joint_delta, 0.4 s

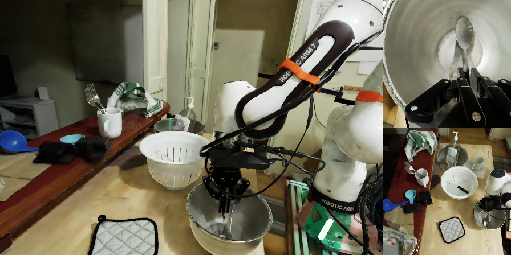R joints 0 -18 29 -165 40 143 61, 289 182 74, -10 22 -97, 92 40 0, 18. Camera 218 638 477, 35 -87 -35, -92 -40 6

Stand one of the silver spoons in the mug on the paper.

R498521501512504506484482
